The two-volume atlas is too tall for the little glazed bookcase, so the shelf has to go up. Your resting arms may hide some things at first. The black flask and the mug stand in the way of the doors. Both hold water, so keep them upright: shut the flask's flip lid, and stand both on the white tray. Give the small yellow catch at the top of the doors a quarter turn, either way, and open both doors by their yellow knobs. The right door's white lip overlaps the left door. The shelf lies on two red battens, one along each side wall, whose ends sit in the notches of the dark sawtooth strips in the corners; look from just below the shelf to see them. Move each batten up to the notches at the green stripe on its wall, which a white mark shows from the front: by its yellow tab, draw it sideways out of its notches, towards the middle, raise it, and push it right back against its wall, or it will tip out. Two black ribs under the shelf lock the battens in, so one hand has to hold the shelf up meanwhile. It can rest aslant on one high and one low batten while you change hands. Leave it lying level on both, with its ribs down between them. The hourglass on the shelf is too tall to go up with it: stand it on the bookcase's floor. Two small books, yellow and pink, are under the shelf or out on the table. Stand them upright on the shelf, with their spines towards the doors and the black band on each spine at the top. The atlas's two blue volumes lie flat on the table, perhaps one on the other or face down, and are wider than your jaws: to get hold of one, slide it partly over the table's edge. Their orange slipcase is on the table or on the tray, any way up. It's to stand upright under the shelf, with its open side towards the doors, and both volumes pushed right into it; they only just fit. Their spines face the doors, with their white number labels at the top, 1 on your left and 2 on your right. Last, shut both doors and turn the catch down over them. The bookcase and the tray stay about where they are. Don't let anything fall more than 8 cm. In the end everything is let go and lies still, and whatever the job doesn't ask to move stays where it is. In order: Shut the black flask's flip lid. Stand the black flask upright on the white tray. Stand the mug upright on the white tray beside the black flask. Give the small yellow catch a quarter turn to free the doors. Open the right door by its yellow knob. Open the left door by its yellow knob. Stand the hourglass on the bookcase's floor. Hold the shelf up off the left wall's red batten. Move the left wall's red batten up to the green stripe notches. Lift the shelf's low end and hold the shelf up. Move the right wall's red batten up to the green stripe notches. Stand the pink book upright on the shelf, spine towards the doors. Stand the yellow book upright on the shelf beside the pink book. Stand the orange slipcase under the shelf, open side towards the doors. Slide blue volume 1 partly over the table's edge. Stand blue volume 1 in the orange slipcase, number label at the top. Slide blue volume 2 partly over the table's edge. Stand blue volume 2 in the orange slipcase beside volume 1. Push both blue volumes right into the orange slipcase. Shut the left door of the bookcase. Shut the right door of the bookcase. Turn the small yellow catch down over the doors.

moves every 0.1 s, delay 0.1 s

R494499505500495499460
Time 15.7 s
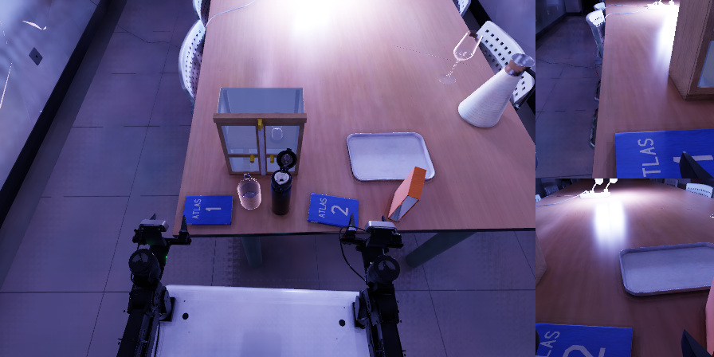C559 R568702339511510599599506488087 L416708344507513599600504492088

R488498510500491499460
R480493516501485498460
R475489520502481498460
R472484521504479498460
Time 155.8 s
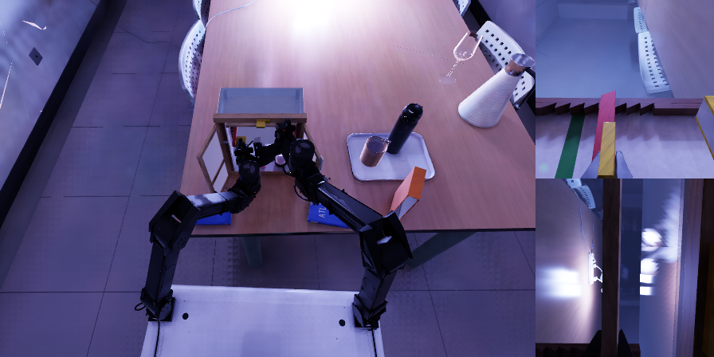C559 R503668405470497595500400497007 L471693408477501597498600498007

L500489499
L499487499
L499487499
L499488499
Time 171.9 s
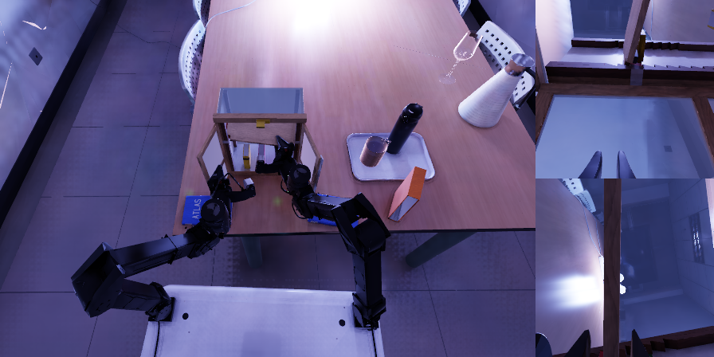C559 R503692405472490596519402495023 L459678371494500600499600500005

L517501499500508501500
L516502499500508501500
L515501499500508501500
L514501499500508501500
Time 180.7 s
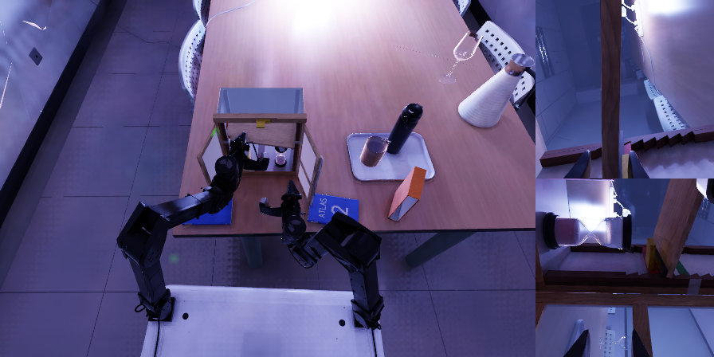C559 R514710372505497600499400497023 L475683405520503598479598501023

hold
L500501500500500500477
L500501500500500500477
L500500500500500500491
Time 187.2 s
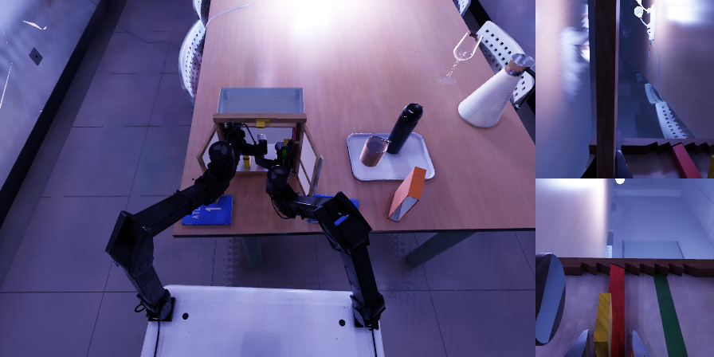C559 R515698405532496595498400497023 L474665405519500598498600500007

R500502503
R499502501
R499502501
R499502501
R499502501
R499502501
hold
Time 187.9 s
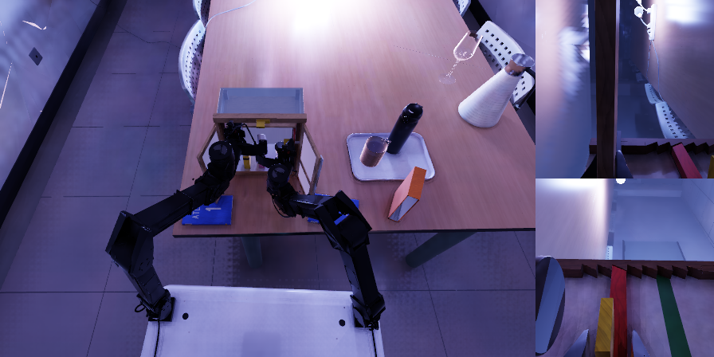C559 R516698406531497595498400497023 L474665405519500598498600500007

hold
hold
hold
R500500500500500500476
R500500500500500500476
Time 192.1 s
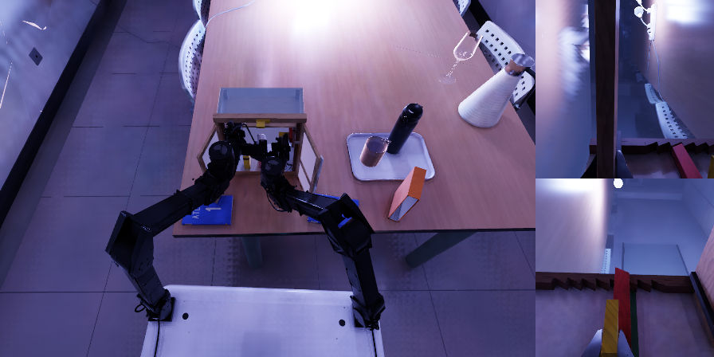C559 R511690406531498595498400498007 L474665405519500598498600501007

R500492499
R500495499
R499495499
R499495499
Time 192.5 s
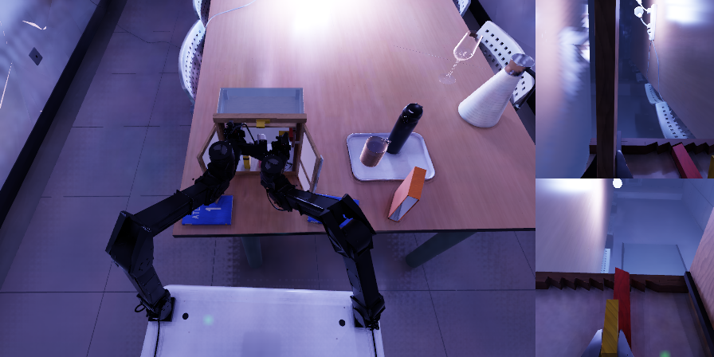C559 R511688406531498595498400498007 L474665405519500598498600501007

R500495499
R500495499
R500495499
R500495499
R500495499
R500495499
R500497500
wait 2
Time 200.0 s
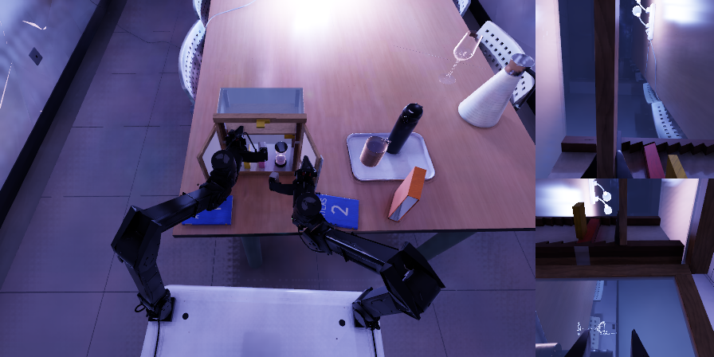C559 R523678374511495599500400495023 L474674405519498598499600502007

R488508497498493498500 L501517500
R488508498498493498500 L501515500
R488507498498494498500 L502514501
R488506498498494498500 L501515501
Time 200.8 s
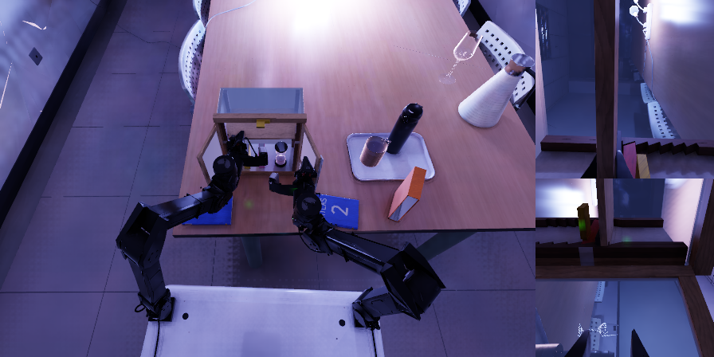C559 R523679374510495599500400495023 L474679405519498598499600502007

R488506498498494498500 L501509500
R488506498498494498500 L501509500
R488505498498494498500 L501509500
R488505498498494498500 L501509500
R490504498499495499500 L501509501
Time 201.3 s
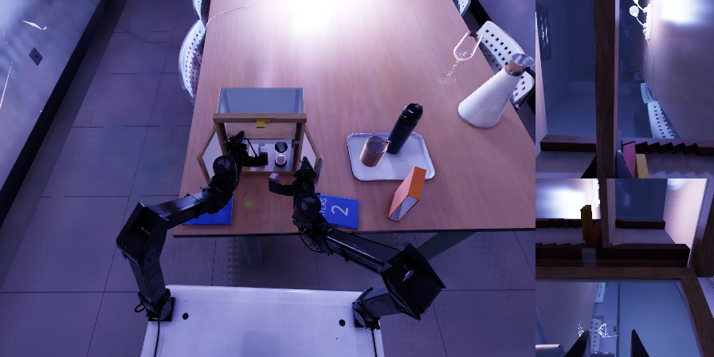C559 R523680374510496599499400496023 L474680405519498598499600502007

R491503498499495499500 L501509501
R491503498499495499500 L501509500
R491503498499496499500 L501509500
R492504498499496499500 L501508500
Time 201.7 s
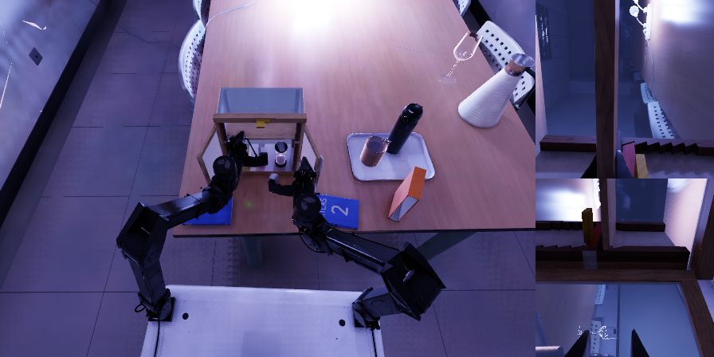C559 R522680374509496600499400496023 L474680405519498598499600502007

R492503498499496499500 L501508500
R492503498499496499500 L501509500
R492504498499496499500 L501509500
R492504498499496499500 L501508500
R492503498499496499500 L501508500
R492503498499496499500 L501509500
R492504498499496499500 L501509500
R492504498499496499500 L501508500
R492503498499496499500 L501508500
R492503498499496499500 L501509501
R492504499499496499500 L502509500
R492504498499496499500 L501508500
R492503498499496499500 L501508500
R492504498499496499500 L501509501
R492504498499496499500 L501509500498501502518
R492503498499496499500 L501508500498501502518
R492503498499496499500 L501509501498501502512
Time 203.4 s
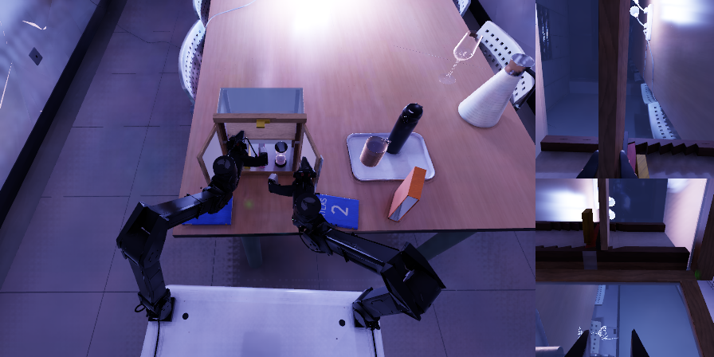C559 R522680374509496600499400496023 L474679405519498598500600502017

R492504498499496499500 L500510501497500502500
R493504499499496499500 L500511501497500502500
R493503498499496499500 L500511501497500502500
R492503498499496499500 L500511501497500502500
R492504498499496499500 L500511501497500502500
R493504499499496499500 L500511501497500502500
R492504499499496499500 L500510501497500502500
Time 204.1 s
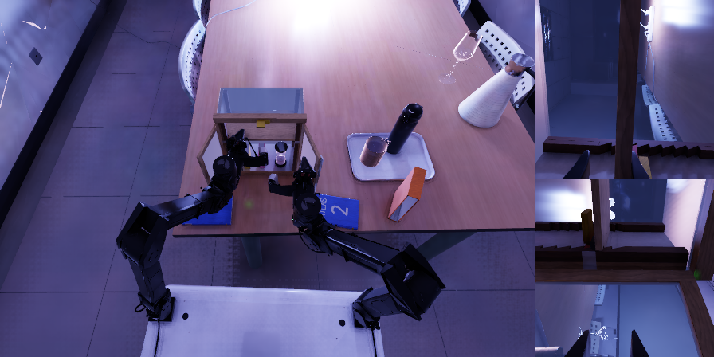C559 R522680374509496600499400496023 L474679405520497598500600503023

R492504498499496499500 L500509501497500502500
R492504498499496499500 L499507500
R493504499499497499500 L499505500
R493504499499497499500 L499504500
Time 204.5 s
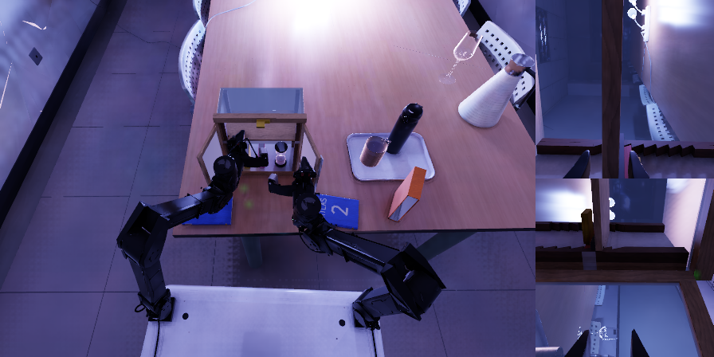C559 R522680374508496600499400496023 L475681405520499598499600501023

R492504498499496499500 L499505500
R492504498499496499500 L499505500
R492504499499496499500 L499504500
R492504499499496499500 L499504500
R492504498499496499500 L499505500
R493504498499496499500 L499505500
R493504498499496499500 L499504500
R493504499499497499500 L499504500
R493504499499497499500 L499504500
R492504498499496499500 L499504500
R492504498499496499500 L499505500
R492504499499496499500 L499504500
R492504499499496499500 L499503500
R492504498499496499500 L500503500
R493504498499497499500 L500502500
R493504499499497499500
R492504499499496499500
R492504499499496499500
R492504499499496499500
R495498489498497503500 L498502491
R497492480496497508500 L497502482
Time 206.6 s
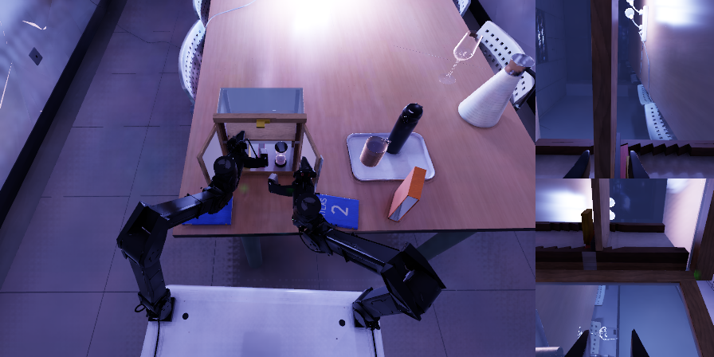C559 R522680374508496600499400496023 L475681405520500598498600500023

R501486472494498512500 L496499475501499497528
R503487470493499513500 L496500472501499495528
R502490474493499511500 L496499476501499494515
R504489474493499512500 L500502486501498488500
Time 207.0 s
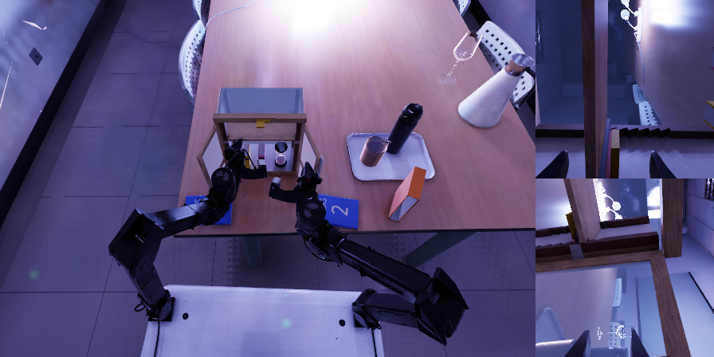C559 R523672364507502600516401500023 L473684395521502598500600498050

R505486472492500514500 L503507493500497483500
R503490480493500511500 L503507496500498486500
R505491487493500512500 L503509498500498485500
R507489489492499514500 L504511498500497481500
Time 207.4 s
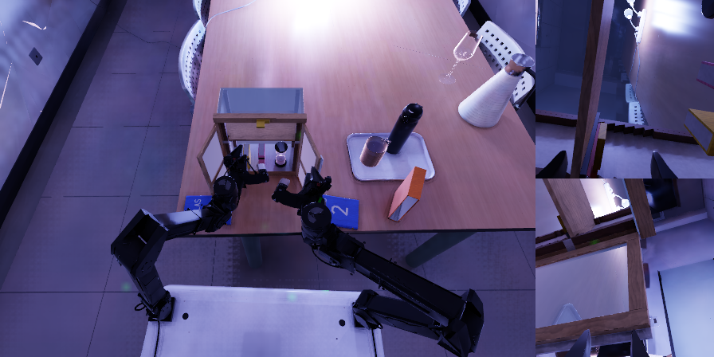C559 R525665355507509599533406506023 L474687392519499598516599498051

R511482494492499518500 L506515498499497478500
R512484500491498518500 L506514498499497477500
R519491507490498517500 L505513498499497478500
R523494511490497517500 L505512498499498478500
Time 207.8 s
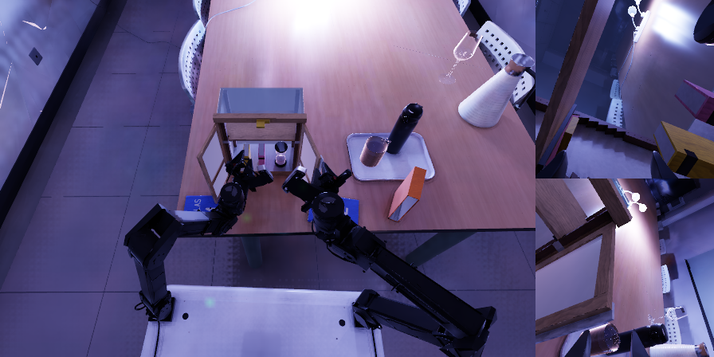C559 R531657354505518598554417512023 L476694391515498599540592496051

R515498508492497511500 L503507499500498484500
R515505498493496510500 L503505499500498486500
R523510492492495510500 L503505499500498486500
R529509489492496511500 L504508498500498485500
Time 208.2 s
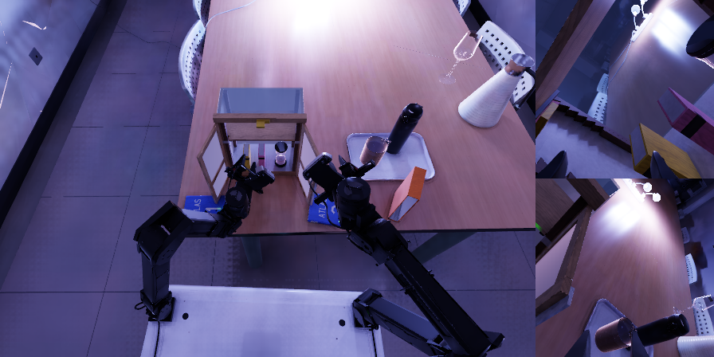C559 R541654356502526597568429518023 L478698391513497599557582495051

R524514484492495512500 L504509498500498484500
R520518479491495513500 L505509499499498483500
R516517479492495512500 L504508499499498485500
R515517479492495514500 L504510498499498483500
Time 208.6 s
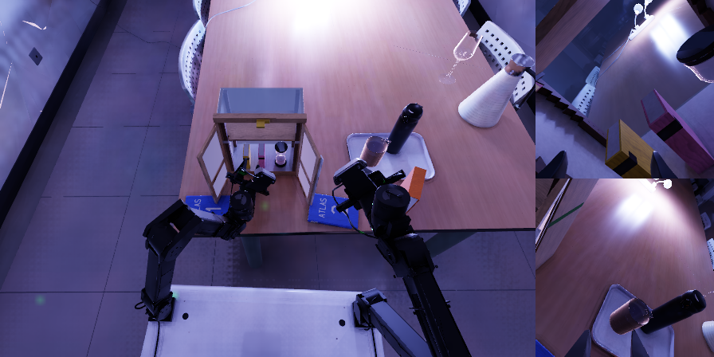C559 R553656350496531595578442522023 L479703390510498599572570494051

R515519479492495517500 L505513498499497480500
R511519483492495520500 L506515498499497478500
R507518488492494521500 L506515498499497477500
R504517493493494522500 L506514498499497477500
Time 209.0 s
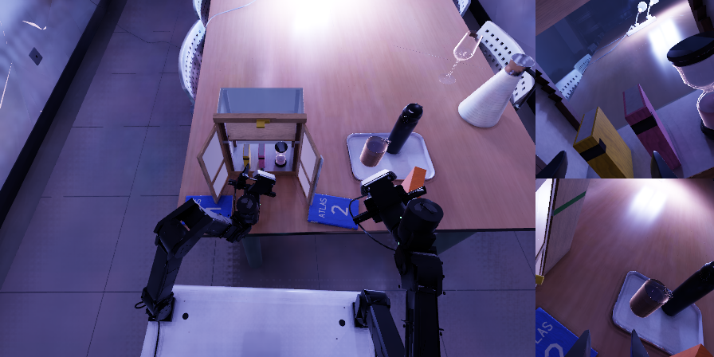C559 R562661343489535593589461525023 L482709389507498600586551495051

R501515495494494522500 L506514498499497477500
R499513497495495521500 L506513498499498479500
R499510498495496518500 L505512498500498482500
R499508498496496515500 L504509498500498485500
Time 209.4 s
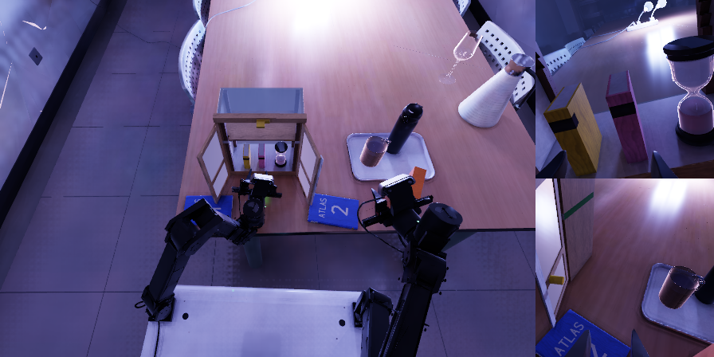C559 R566665341479536591595486528023 L484716389504500600596526496051

R497505499498496509500 L501505499500498491500
R494504499499496505500 L501504499500499492500
R494503499499496503500 L502506499499499492500
R495502499499497502500 L502507498499499491500
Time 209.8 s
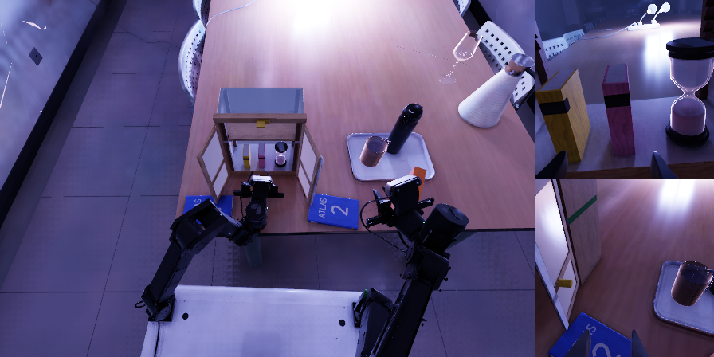C559 R566666341475536590596496529023 L486719388503500600599513498051

R495502499499497502500 L503507499499498491500
R495502499499497502500 L502508499499498492500
R495502499499497501500 L501505499499499496500
R495502499499497501500 L500503499
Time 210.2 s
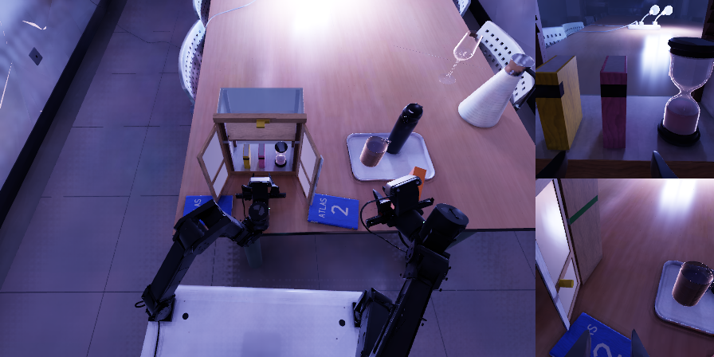C559 R566666341474536590596496529023 L487721388501501600600503499051

R495502499499497502500
R496503499499497502500
R495503499499497501500
R495502499499497501500
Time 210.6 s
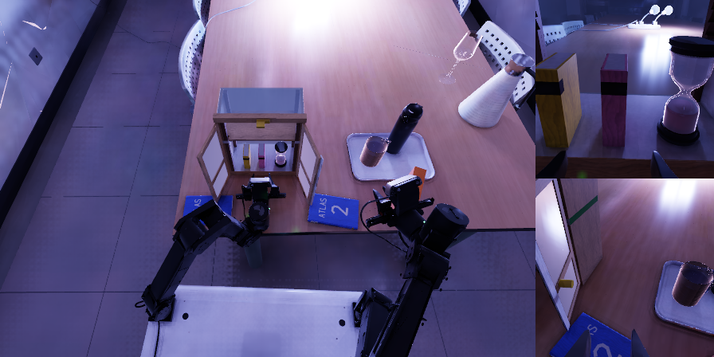C559 R566666341474536590596496529023 L487721388501501600600502499051

R495503499499497501500
R495503499499498502500
R495502499
R496503499
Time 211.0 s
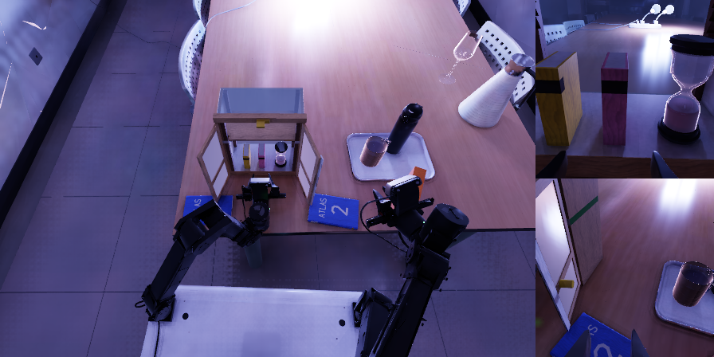C559 R566666341474535590596496529023 L487721388501501600600502499051

R497503499
R496503500
R496503500499497501500
R496503500
R496503499499497501500
R496502499
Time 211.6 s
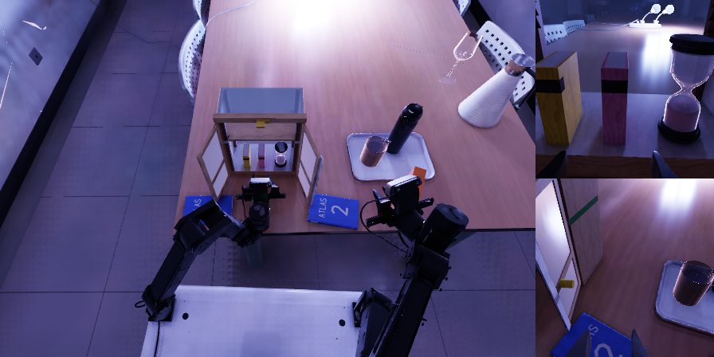C559 R566666341474536590596497529023 L487722388501501600600502499051

R495502499499497501500
R495502499499497501500
R495502499499497501500
R495503499499497501500
R496503499
R496503499
R495503499499497501500
R495502499499497501500
R495502499499497501500
R495503499499497501500 L500500508
R495503499 L499499515
R495503499 L499499524500501500500
R495503499 L500500527501503500500
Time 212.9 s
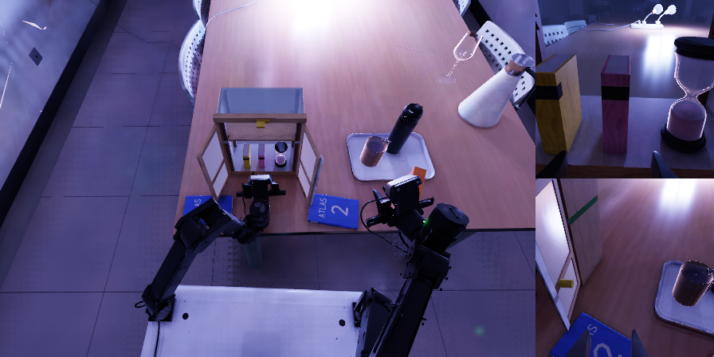C559 R566666341474536590596496529023 L487721392500501600600502500051

R496502499 L501501520
R496503499 L501500516
R496502499 L502498515
R496501499 L501499514
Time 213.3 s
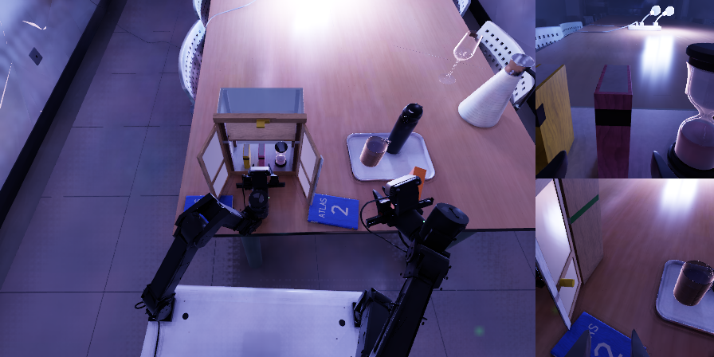C559 R566666341474536590596496529023 L487721399502500600600502498051

R496501499 L500500512
R496501499 L501500510500502500500
R496501499 L501500507
R496501499 L501500506
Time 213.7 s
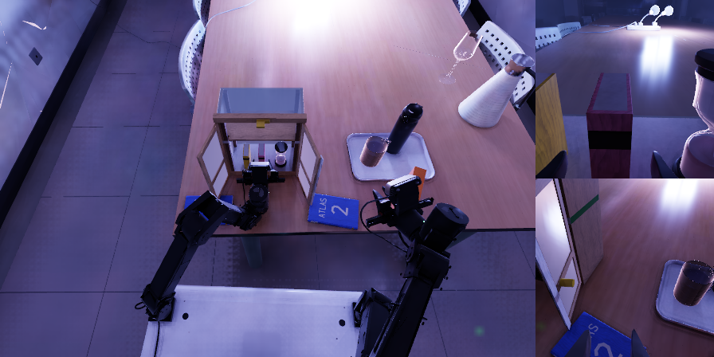C559 R566666341474536590595496529023 L487721404502501600600502498051

R496501499 L501499507
R497501499 L501499508
R498501499 L500499508
L500500504
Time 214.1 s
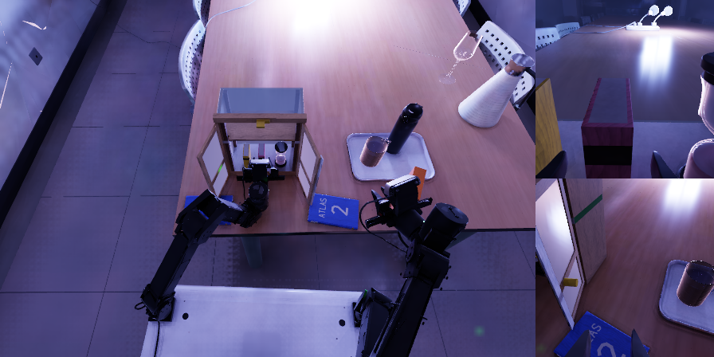C559 R565667341472536589595497531023 L487721406503501600600503497051

hold
L500499501500501499460
L500499501500501499460
L500499501500501500463
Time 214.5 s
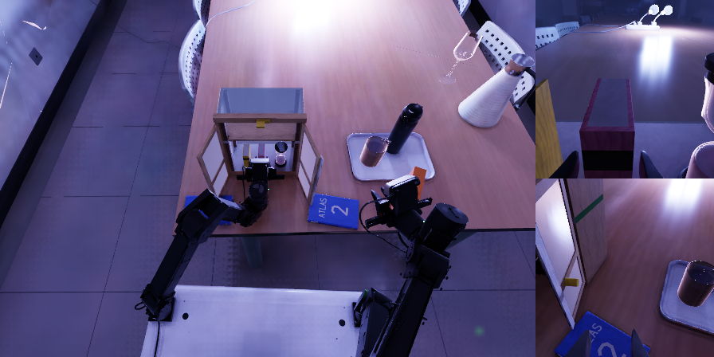C559 R565667341472536589595497531023 L487721407503501600600502497029

L500499500500501500479
L500499501500501500479
L500499501500501500479
hold
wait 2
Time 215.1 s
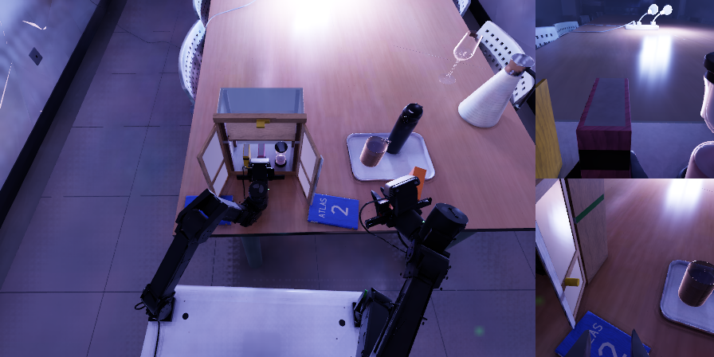C559 R565667341472536589595497531023 L487721407503501600600502497022

hold
hold
hold
hold
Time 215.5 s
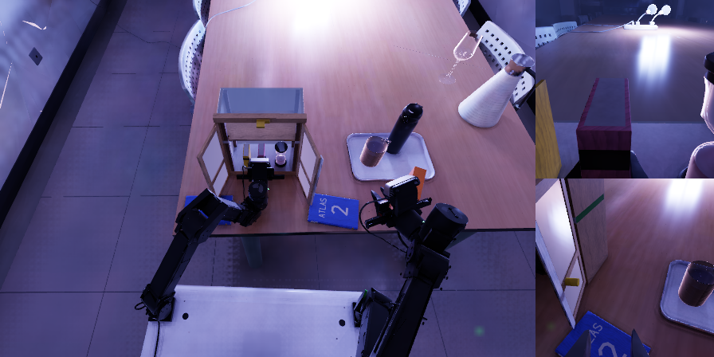C559 R565667341472536589595497531023 L487721407504501600600502496022

L500496495
L500493490
L500493477
L500494467
L501494471502499498490
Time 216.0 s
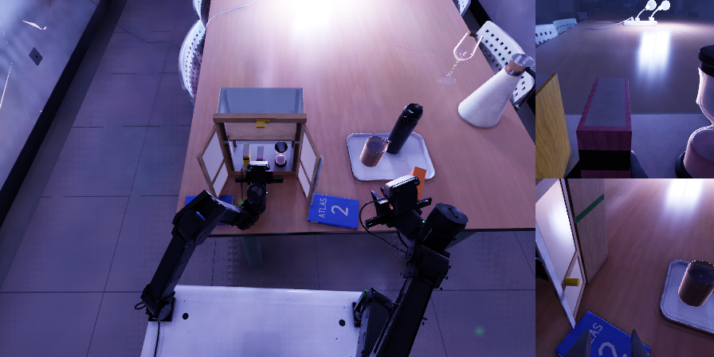C559 R565667341472536589595497531023 L486721401505503600600504495022

L500493471502498498490
L498492467502498498490
L497492472502498498490
L498472479504499497490
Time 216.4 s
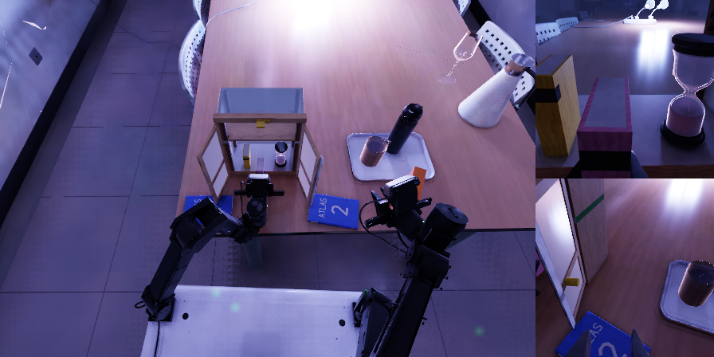C559 R565667341472536589595497531023 L486721389505503600600504495022

L494452483506499497490
L492437490508498496490
L492438496507499498490
L490440498506499500490
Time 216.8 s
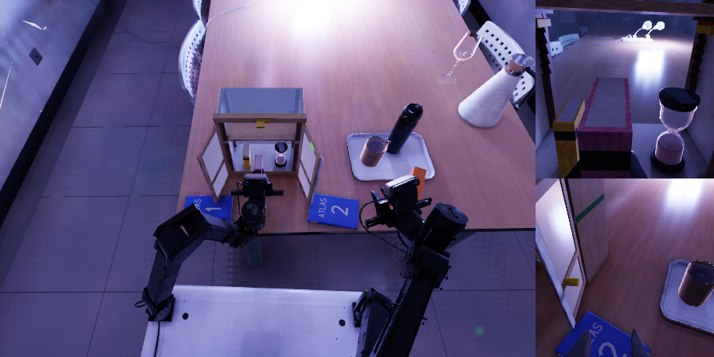C559 R565667341472536589595497531023 L485703384505496600600500495022

L490439498506499501490
L490439501505499502490
L489438503505500502490
L493463503503500502490
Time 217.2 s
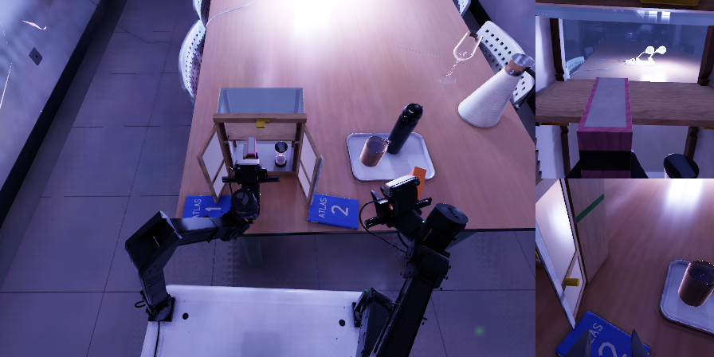C559 R565667341472536589595497531023 L480680384503489599600501497022

L499487501
L503501500
L502499500
L502498500
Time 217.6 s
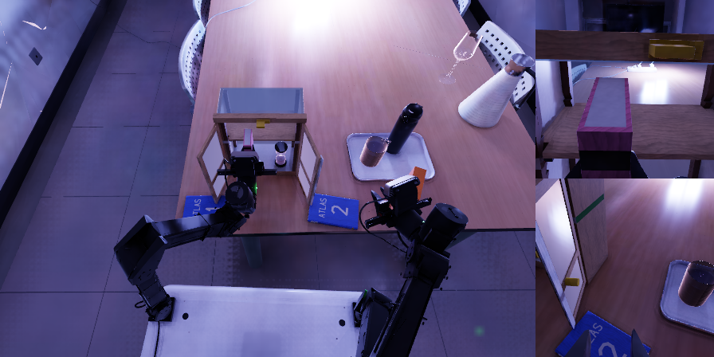C559 R565667341472536589595497531023 L479674384503488599600502497022

L502498500
L502498500
L502498500
L502498500
L502498500
L502498500
L502498500
L501497499
L500498499
L500499500
